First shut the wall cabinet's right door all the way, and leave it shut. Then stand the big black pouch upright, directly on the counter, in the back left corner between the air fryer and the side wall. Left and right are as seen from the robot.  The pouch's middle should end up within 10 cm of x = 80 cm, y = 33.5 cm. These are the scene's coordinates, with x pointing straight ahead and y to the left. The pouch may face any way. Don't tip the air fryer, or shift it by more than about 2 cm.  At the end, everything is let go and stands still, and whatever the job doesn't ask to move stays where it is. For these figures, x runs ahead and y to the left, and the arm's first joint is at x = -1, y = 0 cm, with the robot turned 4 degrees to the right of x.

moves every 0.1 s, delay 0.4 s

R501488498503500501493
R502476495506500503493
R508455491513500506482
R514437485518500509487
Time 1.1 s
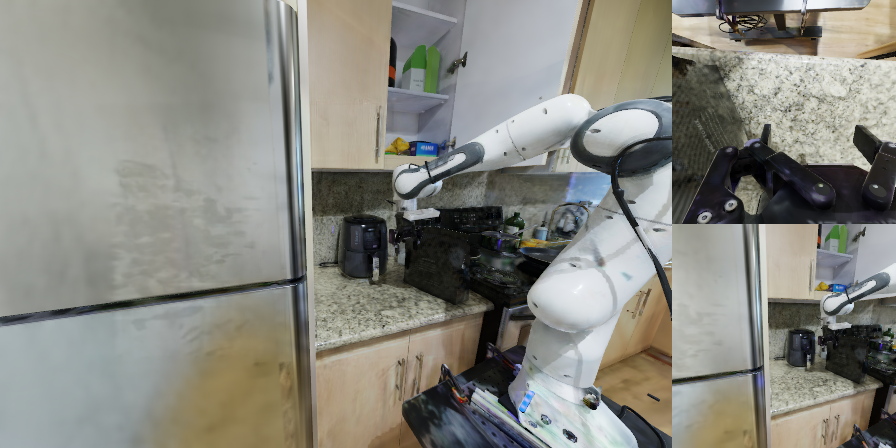C513 R570576439509599490406505466088e631482347

R526431480522500512477
R536433476524499514487
R548444475525497515476
R555455476525496516486
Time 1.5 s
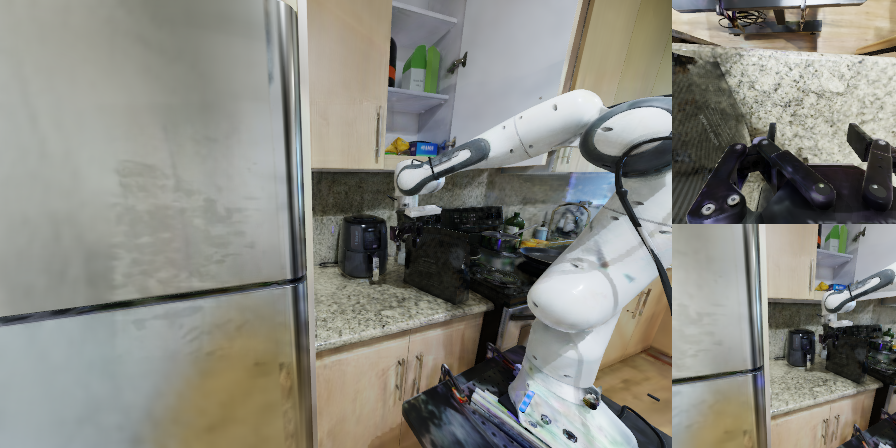C513 R570567439505600497406504467067e635484339

R556469479522495515475
R554479482520494514484
R550486485517493513487
R548491490516493512482
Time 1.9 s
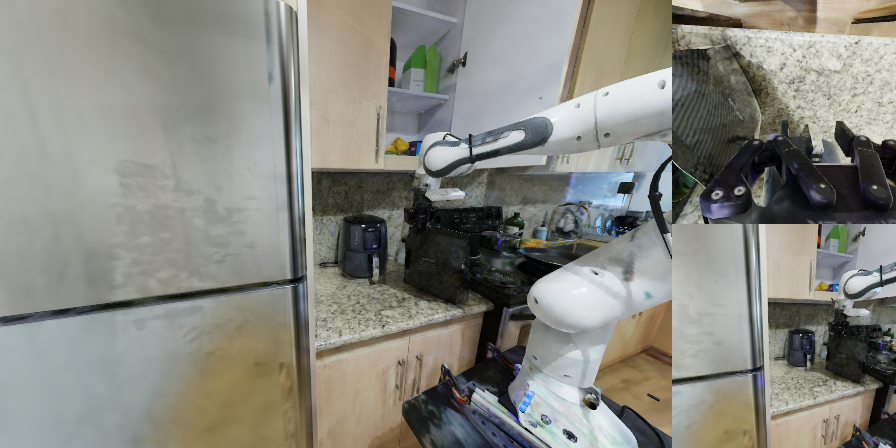C513 R581547434493598520405499467045e647491318

R549493493516493511487
R550494495516493510487
R537497496512494507494
R537497497512494507487
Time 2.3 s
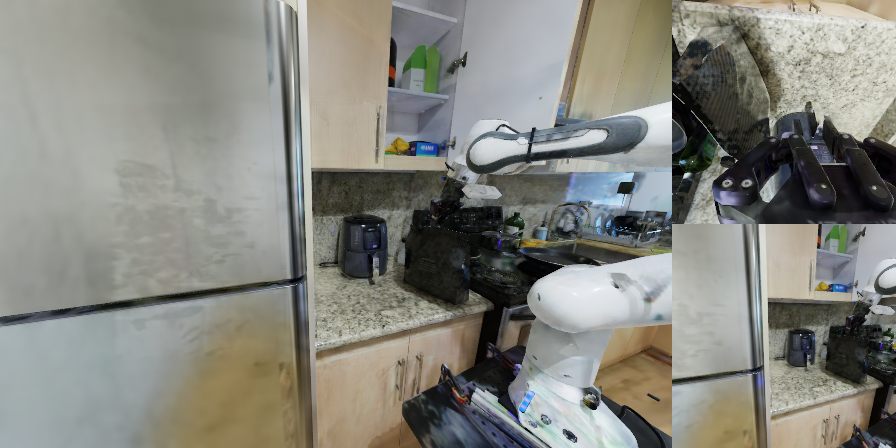C513 R596541430478591535408492463029e659505299

R538497500512494507487
R545497503513493509491
R536498502511494507500
R537498502511494507500
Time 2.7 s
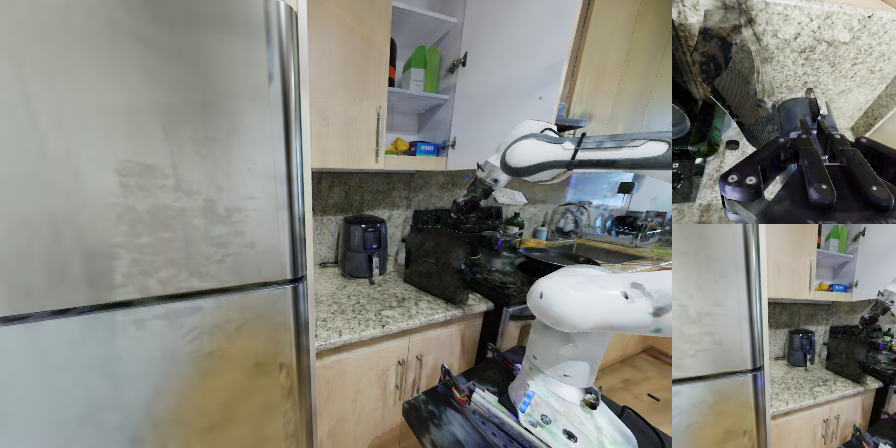C513 R608539428467584543411487457012e666517290

R538497504512493507500
R544497506513492508490
R534498505510494506497
R535497507510493507500
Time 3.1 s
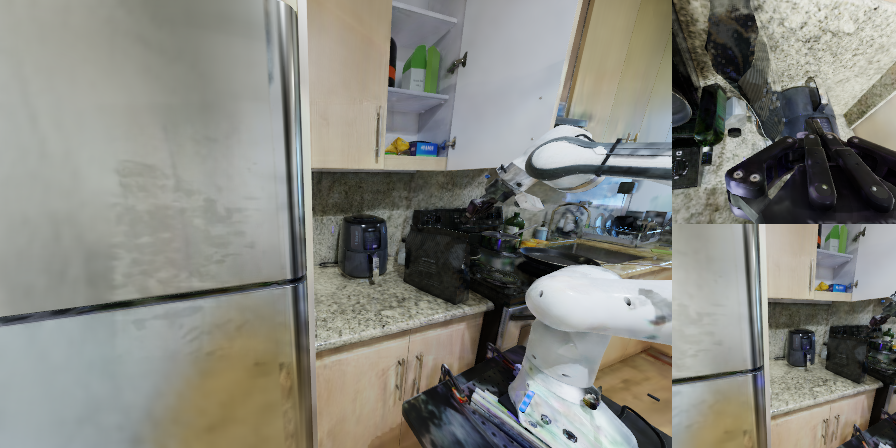C513 R619538429458577548414483452003e669527285

R537495509511493507500
R544493513512492508500e513512503
R535493511509494506500e508506503
R536490513509493506500
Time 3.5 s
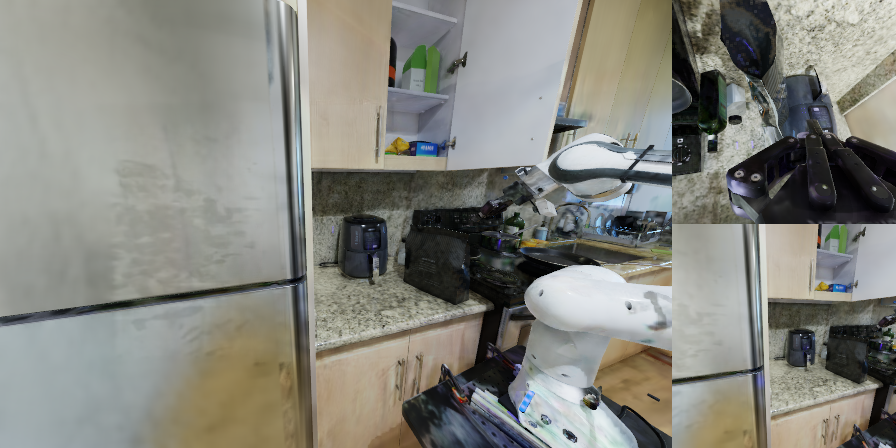C513 R630537430449569551419480445000e673534284

R536488516509492507500
R540485519510490509500
R530488516507491507500e523496519
R529485519507490507500e527493525
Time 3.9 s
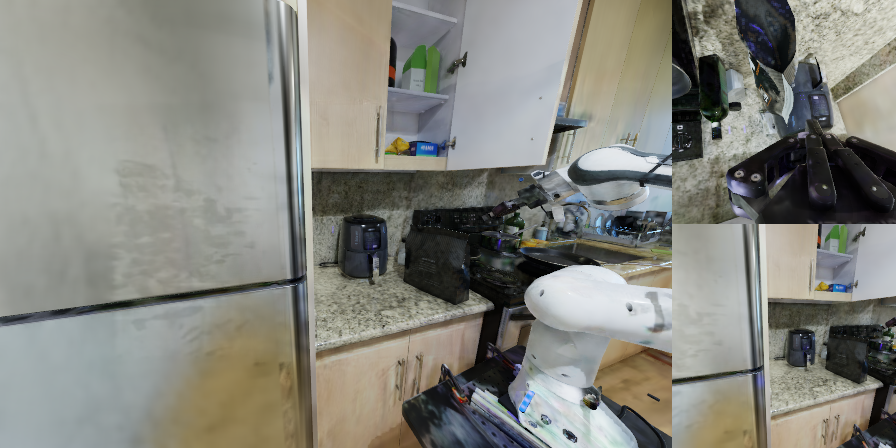C513 R641536433441560554423479439000e677538284

R529482521507489507500
R535480524507488508500
R528484520505490506500
R530476527506488507500
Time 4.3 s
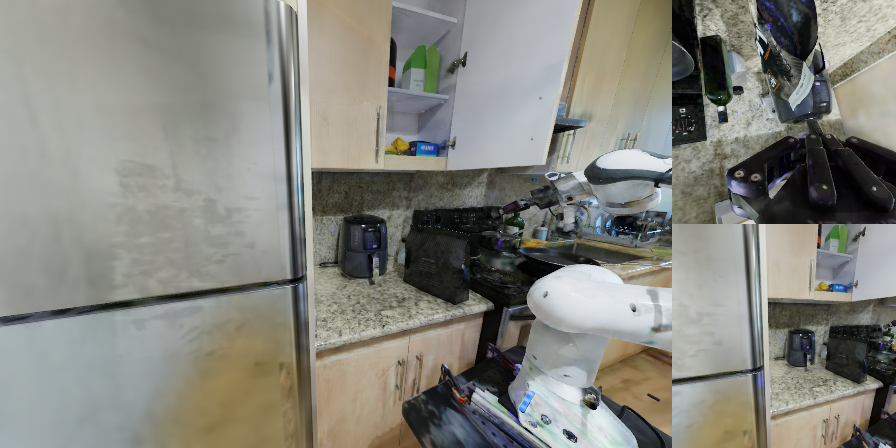C513 R651533438433550555429479433000e682540288

R532468534508486509500
R534456542509484510500
R533448548509484510500e541483578
R525441549508484509500e534478582
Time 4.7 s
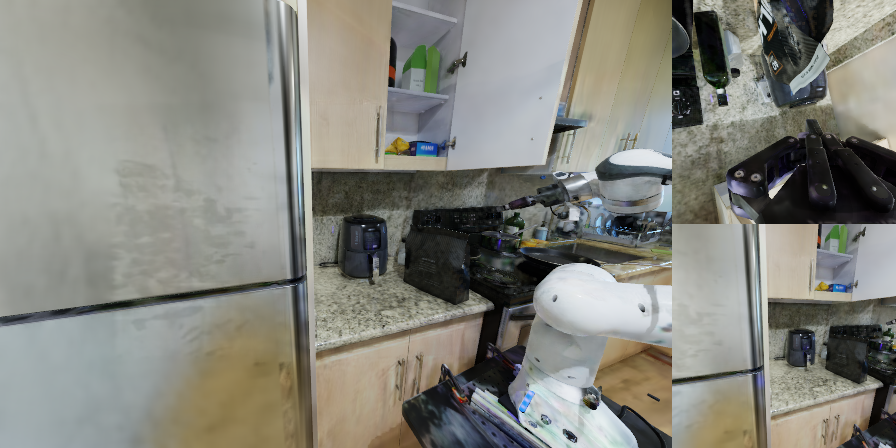C513 R659529443426541553435478427000e690541295

R519436548507486507500
R512432543506488504500
R508430539505490502500
R502427530504492500500
